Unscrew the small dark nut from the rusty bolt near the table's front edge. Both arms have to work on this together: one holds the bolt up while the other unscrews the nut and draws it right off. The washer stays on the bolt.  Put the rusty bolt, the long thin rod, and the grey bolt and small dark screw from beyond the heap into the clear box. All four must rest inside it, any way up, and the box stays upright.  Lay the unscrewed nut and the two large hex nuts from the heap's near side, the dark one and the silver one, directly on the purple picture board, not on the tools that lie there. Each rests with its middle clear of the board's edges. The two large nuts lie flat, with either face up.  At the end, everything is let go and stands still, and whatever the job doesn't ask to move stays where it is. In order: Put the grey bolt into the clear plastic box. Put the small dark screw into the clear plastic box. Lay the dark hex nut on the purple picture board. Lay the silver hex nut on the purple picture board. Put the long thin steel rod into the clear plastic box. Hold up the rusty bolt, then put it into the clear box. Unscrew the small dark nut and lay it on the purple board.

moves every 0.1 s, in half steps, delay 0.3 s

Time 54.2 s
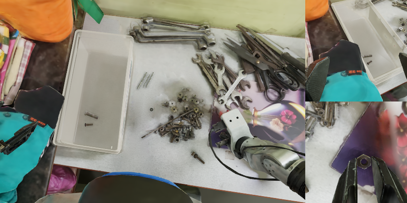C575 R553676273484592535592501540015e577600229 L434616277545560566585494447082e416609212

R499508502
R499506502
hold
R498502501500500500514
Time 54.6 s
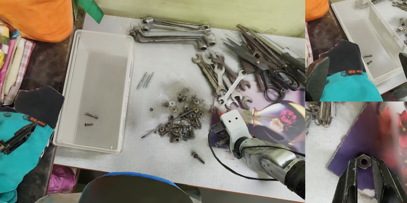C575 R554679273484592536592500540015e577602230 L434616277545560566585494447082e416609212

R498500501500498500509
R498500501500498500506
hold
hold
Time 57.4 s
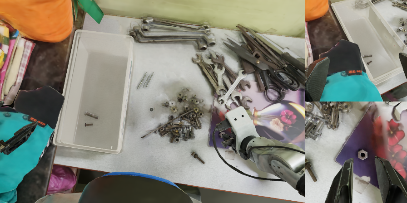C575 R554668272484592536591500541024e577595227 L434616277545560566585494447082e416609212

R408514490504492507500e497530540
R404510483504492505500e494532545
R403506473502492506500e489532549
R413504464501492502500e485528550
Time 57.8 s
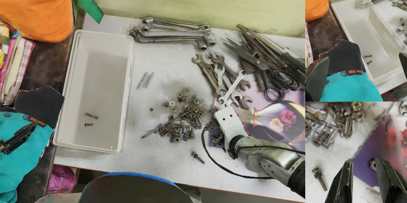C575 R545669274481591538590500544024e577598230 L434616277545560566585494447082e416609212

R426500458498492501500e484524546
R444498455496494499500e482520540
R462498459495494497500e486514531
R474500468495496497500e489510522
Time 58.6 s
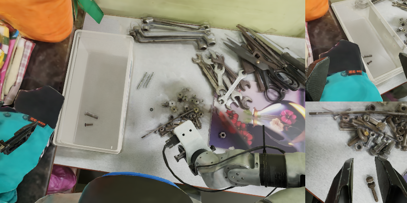C575 R523669266478590539586499551024e573605244 L434616277545560566585494447082e416609212

R492500492
R492500492
R494500493
R496500495
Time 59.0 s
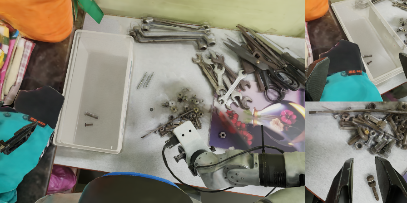C575 R523669266479590538586499551024e573605244 L434616277545560566585494447082e416609212

hold
hold
hold
hold
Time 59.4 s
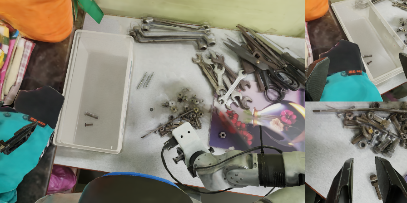C575 R522669265478590537586500551024e572606245 L434616277545560566585494447082e416609212

R497510503500514500495
R495520505500528500495
R494526508500540500500
R500526515502544499500
R502526514504532499500
R504526515504520499500
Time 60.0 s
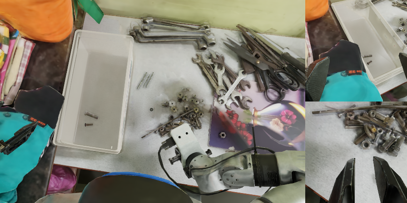C575 R520671264481590539590501543020e571610246 L434616277545560566585494447082e416609212

R504524515506510498500
R503522512
R501518510
R498514509
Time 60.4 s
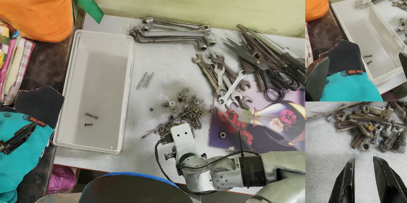C575 R520676265488590541596500527020e568617246 L434616277545560566585494447082e416609212

R498510509
R498506509
R499504511
R497502511
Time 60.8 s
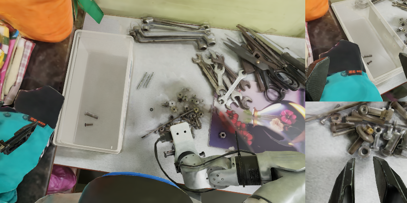C575 R520679267489590543597499525020e567619247 L434616277545560566585494447082e416609212

R498500509
R499498504
R499498504500498500480
R499498504500498500480
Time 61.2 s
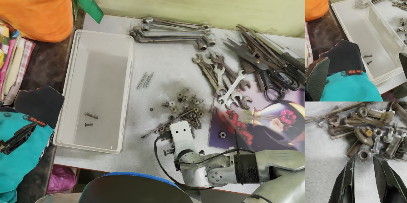C575 R520680268490590542597499525020e567620247 L434616277545560566585494447082e416609212

R499498504500498500485
R501500502500500500485
R501500502500500500485
R502490501500496500490
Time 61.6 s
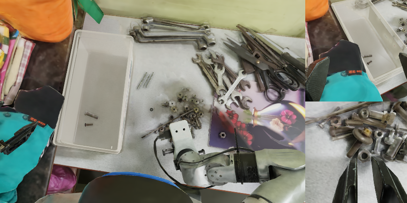C575 R520680268489590542597500526015e567619248 L434616277545560566585494447082e416609212

R501480498500492500490
R499474496500478500490
R494476493499466502490
R496480495498458501490
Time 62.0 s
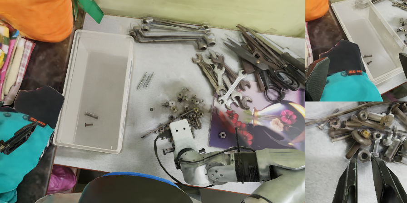C575 R520679269489590542596499527015e567618248 L434616277545560566585494447082e416609212

R495484489496456501490
R495484489498456499490
R497482490498456499490
R497482490498456499490
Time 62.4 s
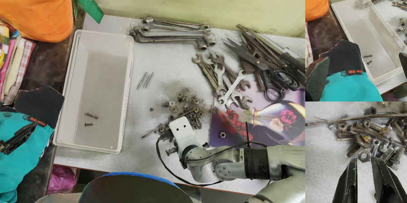C575 R520674270480590540589500545015e569611248 L434616277545560566585494447082e416609212

R500484492498456499490
R500484492498454499490
R500484494498456499490
R503492495499472498490
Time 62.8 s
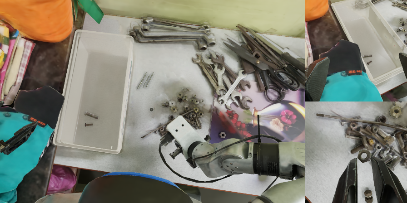C575 R519670270471590533575500567015e570604248 L434616277545560566585494447082e416609212

R503500497499488498490
R504502501
R504502501
R504500501
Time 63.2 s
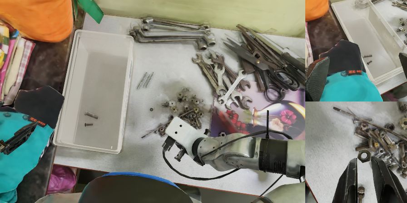C575 R519668269464590525558500582015e571599248 L434616277545560566585494447082e416609212

R505500503
hold
hold
hold
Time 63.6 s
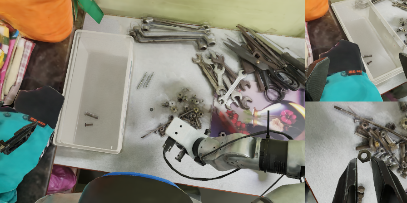C575 R519668269464590525557500582015e571599248 L434616277545560566585494447082e416609212

R513506509498508501490e503500495
R546516533496528501490e511500480
R593526559495550504490e519498464
R640530571497566503490e523494450
R666524568502568501490e521492449
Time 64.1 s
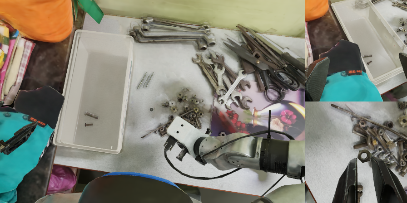C575 R521669270465590525560501580015e571599246 L434616277545560566585494447082e416609212

R665516548506560498490e516490454
R622506528508540498490e510492468
R562500514506520498490e504496484
R521500507502506499490
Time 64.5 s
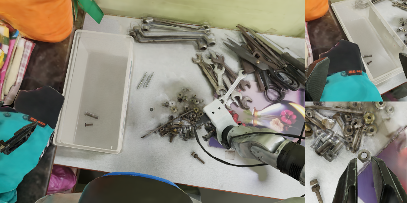C575 R546674280477591534585502552015e575598239 L434616277545560566585494447082e416609212

R505500503
R505500503
hold
hold
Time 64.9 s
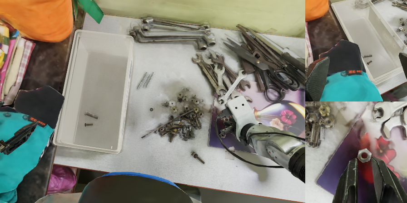C575 R556674282482590539591500541015e576597236 L434616277545560566585494447082e416609212

hold
hold
hold
hold
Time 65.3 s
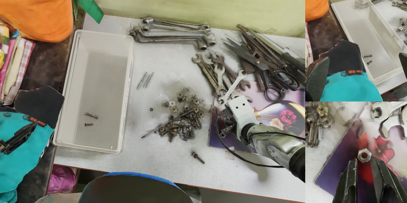C575 R557674282482590539591500541015e576597236 L434616277545560566585494447082e416609212

R500512500
R500524500
R499522502
R501514504
R502512499
R502512499
R502510499
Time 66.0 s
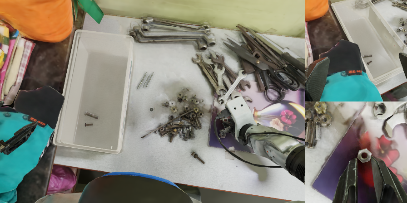C575 R557677282482590539591501541015e576599237 L434616277545560566585494447082e416609212

R502504499
hold
R501502498500500500514
R502502499500500500509
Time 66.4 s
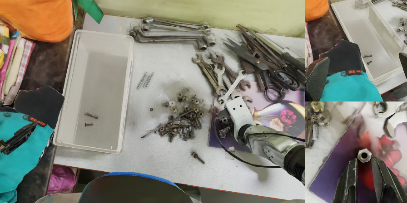C575 R557679282482590539591501541015e576600237 L434616277545560566585494447082e416609212

R502502499500500500506
hold
hold
hold
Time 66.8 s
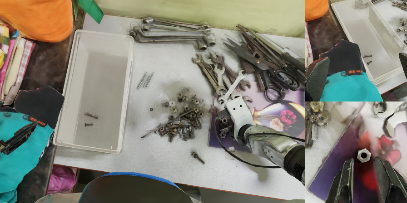C575 R557679282482590539591500541024e576600237 L434616277545560566585494447082e416609212

R499488498
R501476496
R501466496
R499466496
R497466497
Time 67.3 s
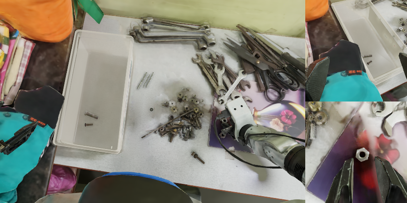C575 R557678282482590540591500541024e576600237 L434616277545560566585494447082e416609212

R497464497
R497464497
R496472499
R496484499
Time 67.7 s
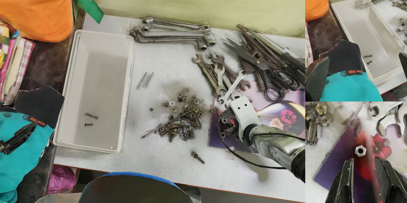C575 R558672281483590539591499541024e576596234 L434616277545560566585494447082e416609212

R498492501
R499494502
R499494504
R499494504
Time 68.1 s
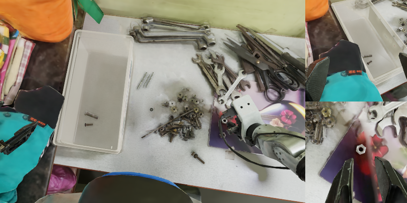C575 R558669281483590539591500541024e576593232 L434616277545560566585494447082e416609212

R499494504
R499496502
hold
hold
hold
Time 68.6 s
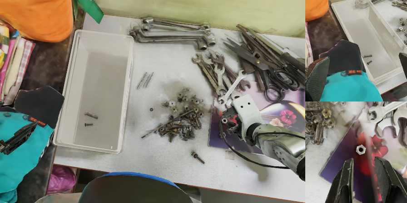C575 R558668281482590539591500541024e576593232 L434616277545560566585494447082e416609212

hold
Le500500500
L505502503499502498500e499504502
L510504506501506496500e498508507
L517506508502510493500e497512511
L522508511502512491500e496514516
L527508513501516489500e495516520
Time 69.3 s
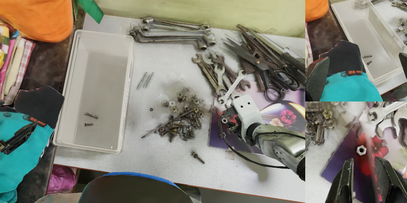C575 R558668281482590539591500541024e576593232 L434616277546560566584494447082e416610212

L533510514501518489500e497518526
L538510516501522487500e496520530
L544510517503526487500e497522534
L550510517503528487500e498520536
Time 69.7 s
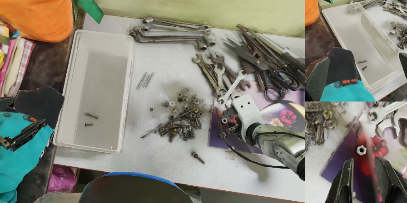C575 R558668281482590539591500541024e576593232 L438616279555555563579490440082e416613215

L556510516503530489500e499520540
L562508514501534489500e498518546
L565506511502538491500e499516550
L567506508502538491500e502514551
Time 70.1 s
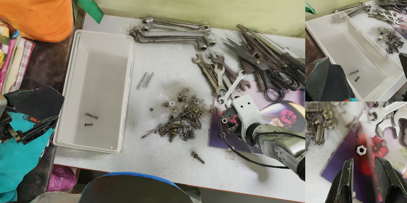C575 R558668281482590539591500541024e576593232 L446617282568548555568485428082e415617221

L568506506502540493500e504510553
L571504501503542497500e505506555
L570504497504544501500e507502556
L571504493505544503500e509498556
